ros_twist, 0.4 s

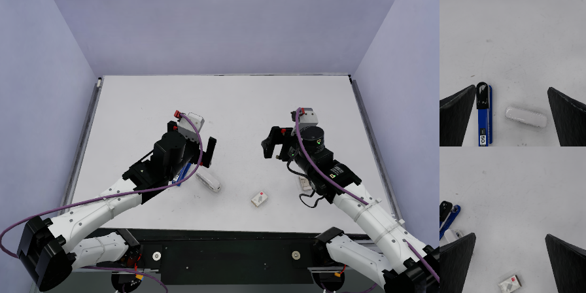R 294 -160 213, 86 30 -42, 19 -94 -28, 90. L 297 78 218, 84 -43 -33, -46 -89 0, 89. Camera -157 10 951, 51 1 -86, -1 -100 -1

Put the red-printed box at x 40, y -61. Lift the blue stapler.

right_twist: {linear: {x: -0.084, y: 0.055, z: -0.136}, angular: {x: 0.27, y: 1.09, z: -0.48}}
right_gripper: {position: 0.072}
left_twist: {linear: {x: 0.072, y: 0.055, z: -0.154}, angular: {x: 0.62, y: 1.11, z: 0.10}}
left_gripper: {position: 0.065}
